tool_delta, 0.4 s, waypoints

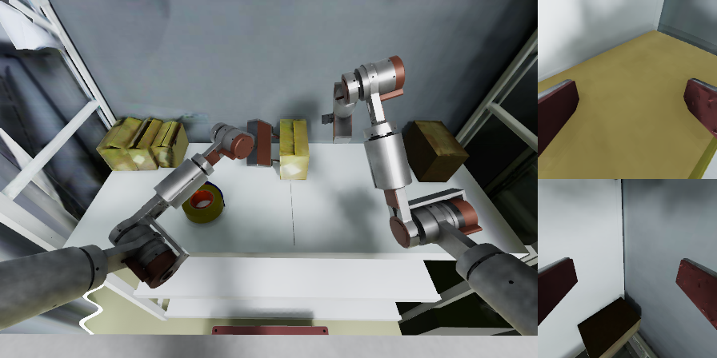R 230 457 646, 21 75 63, 2 -64 77, 84. L 31 585 673, 55 65 53, 1 -64 76, 84. Base. Head 0 48. Camera 660, 0 75 67, 100 0 0

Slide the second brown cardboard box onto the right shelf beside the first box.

R500500500500500500501 L446492525500493500500 B500500499
